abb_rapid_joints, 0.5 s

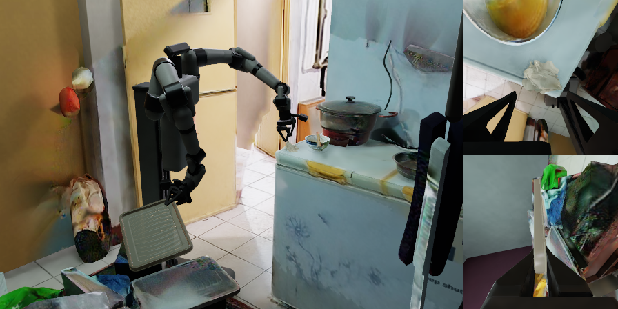R joints -77 45 -133 -108 -40 7 -99, 134 -391 -22, -25 -92 -31, 8 30 -95, 14. L joints -82 54 -93 -79 117 48 17, 424 316 65, 17 0 -99, 0 -100 0, 89. Camera 870 -1716 726, -32 88 -34, 94 34 0
T_ROB_R: MoveAbsJ [-77.3,44.8,-132.5,-107.6,-39.7,7.0,-99.1], vmax, fine, tool0;
T_ROB_R: g_MoveTo 13.8;
T_ROB_L: MoveAbsJ [-82.4,54.3,-92.6,-78.9,117.2,48.5,17.4], vmax, fine, tool0;
T_ROB_L: g_MoveTo 89.4;

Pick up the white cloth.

T_ROB_R: g_MoveTo 0.0;
T_ROB_L: MoveAbsJ [-82.7,50.4,-98.6,-75.0,117.5,44.2,13.3], vmax, fine, tool0;
T_ROB_L: g_MoveTo 89.2;
